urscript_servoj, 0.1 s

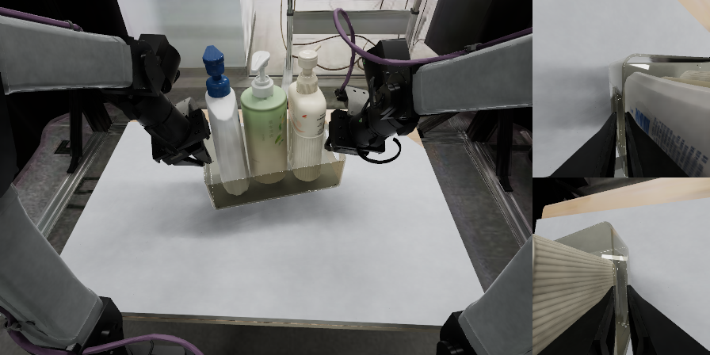R joints 11 97 58 -18 -17 11, 390 -102 108, 45 38 -81, 18 -92 -34, 14. L joints -6 96 65 -44 17 -23, 343 148 113, 21 -32 -92, 23 -90 36, 10. Camera -77 -2 543, 66 5 -75, 4 -100 -3
servoj([0.1976, 1.7003, 1.0117, -0.3157, -0.2938, 0.1856]) # right
rq_move(216) # right
servoj([-0.0970, 1.6801, 1.1395, -0.7737, 0.3020, -0.4066]) # left
rq_move(227) # left

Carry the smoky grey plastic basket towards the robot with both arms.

servoj([0.2959, 1.2910, 0.7599, -0.1459, -0.2248, 0.4166]) # right
rq_move(255) # right
servoj([-0.0625, 1.4999, 1.0501, -0.8049, 0.4301, -0.2138]) # left
rq_move(255) # left
